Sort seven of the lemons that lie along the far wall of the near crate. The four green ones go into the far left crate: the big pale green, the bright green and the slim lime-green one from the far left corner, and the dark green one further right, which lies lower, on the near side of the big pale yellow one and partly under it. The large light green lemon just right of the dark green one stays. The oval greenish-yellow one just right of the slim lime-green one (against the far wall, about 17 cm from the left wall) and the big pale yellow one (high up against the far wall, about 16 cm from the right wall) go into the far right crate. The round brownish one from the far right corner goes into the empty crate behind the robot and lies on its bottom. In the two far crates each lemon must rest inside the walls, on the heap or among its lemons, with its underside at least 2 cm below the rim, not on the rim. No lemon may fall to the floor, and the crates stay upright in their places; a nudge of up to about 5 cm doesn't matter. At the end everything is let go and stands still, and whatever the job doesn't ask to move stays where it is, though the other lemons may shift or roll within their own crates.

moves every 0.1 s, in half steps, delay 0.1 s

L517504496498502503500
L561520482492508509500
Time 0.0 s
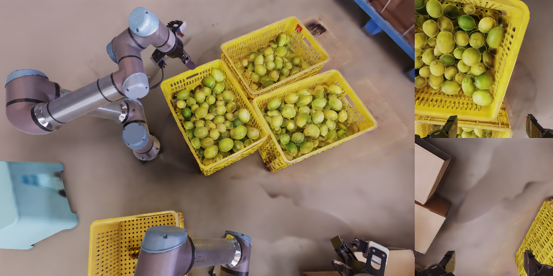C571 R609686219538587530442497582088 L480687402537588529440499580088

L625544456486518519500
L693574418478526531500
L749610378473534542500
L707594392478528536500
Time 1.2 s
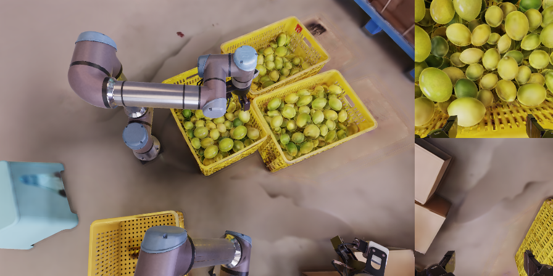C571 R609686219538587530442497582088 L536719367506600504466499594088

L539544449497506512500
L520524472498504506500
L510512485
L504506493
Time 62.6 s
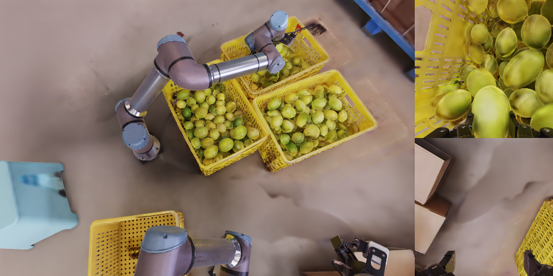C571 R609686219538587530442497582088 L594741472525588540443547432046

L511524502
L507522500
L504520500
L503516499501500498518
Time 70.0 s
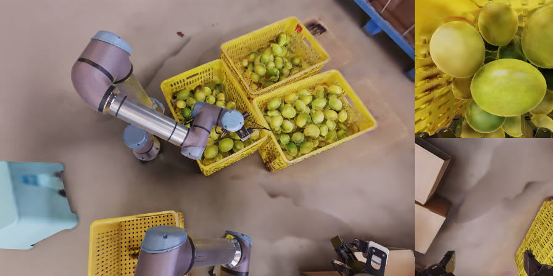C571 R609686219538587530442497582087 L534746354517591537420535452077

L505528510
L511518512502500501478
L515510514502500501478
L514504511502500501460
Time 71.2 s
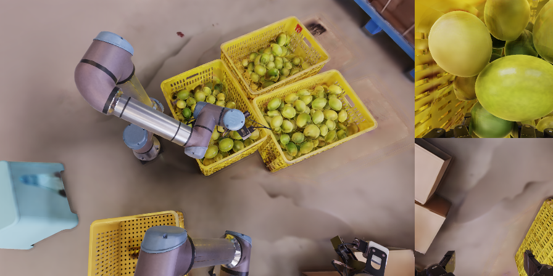C571 R609686219538587530442497582087 L535747356517591537420535452052

L454438483
L461410490500502500490
L472384499500504500490
L508374529501520503490
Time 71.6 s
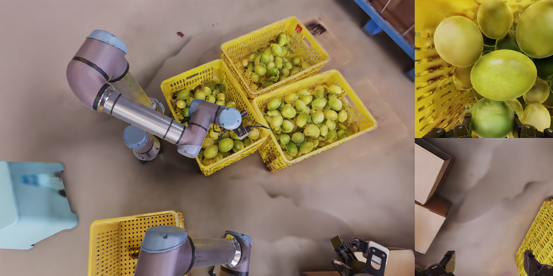C571 R609686219538587530442497582087 L531740355517591537420535452052

L539372558501532503490
L564376583500544504490
L579380599500552504490
L590384609500556504490
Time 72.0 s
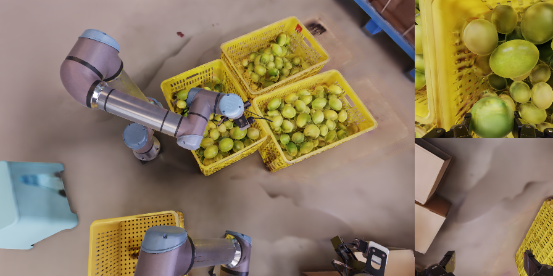C571 R609686219538587530442497582087 L535723361521591535413534464052

L572412585501544503490
L572414588501546503490
L576412590501548503490
L584404600501552503490
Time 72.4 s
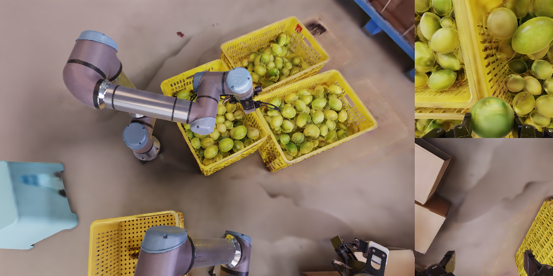C571 R609686219538587530442497582087 L543713371526592530408533480052

L591398607500556504490
L595392612500558504490
L588400605501554506490
L580408598501550503490
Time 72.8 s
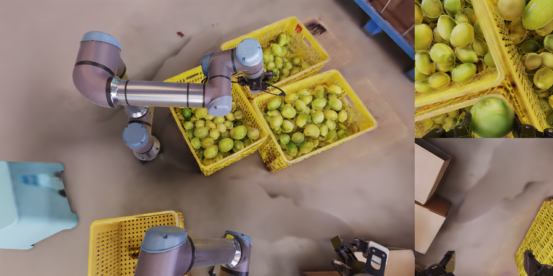C571 R609686219538587530442497582087 L555699385531592523405531504052

L559434572501536503490
L538458548501524503490
L521476527500514500490
L510490514500508500490
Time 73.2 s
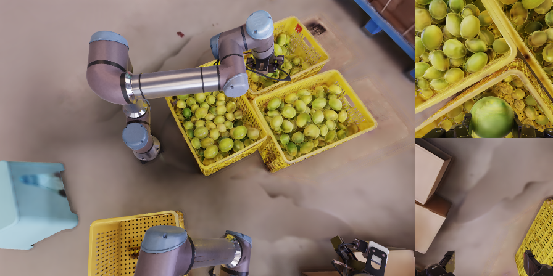C571 R609686219538587530442497582087 L562692393533593519406530517052

L505496508
L502498504
hold
hold
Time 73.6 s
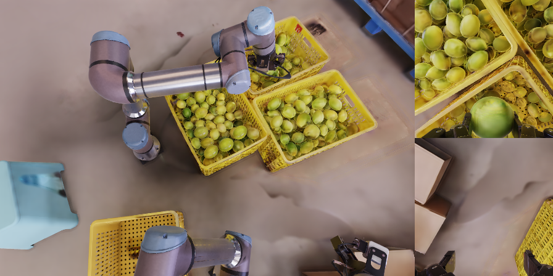C571 R609686219538587530442497582087 L563691394533593518407530520052

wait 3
L512508507499502502490
L545526530501508503490
L589556565500518504490
L637596610500528507490
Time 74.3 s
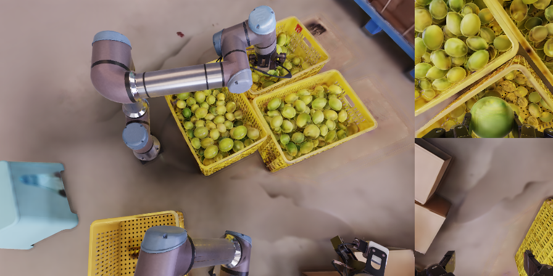C571 R609686219538587530442497582087 L566692396533593517407529521052

L670640654500538507490
L641622633500532504490
L644654659500538504490
L635680680499540502490
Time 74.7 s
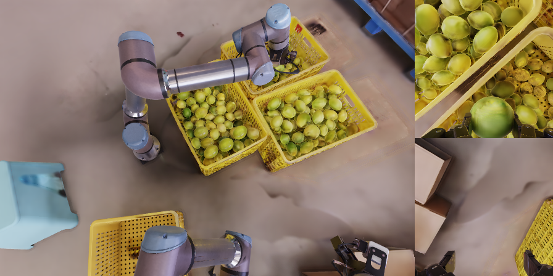C571 R609686219538587530442497582087 L584707412533594513410527534052

L603648645499532502490
L593664656500532500490
L575658647500530500490
L558638626500524500490
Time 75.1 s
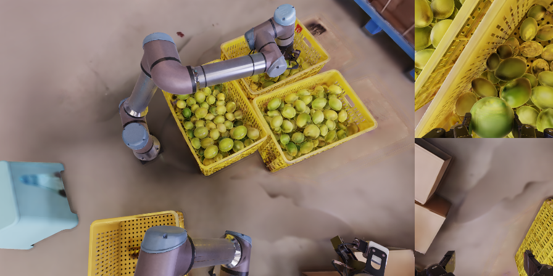C571 R609686219538587530442497582087 L596724429533594508415526545052

L540600591500518500490
L521564556500510500490
L511534531
L505518515
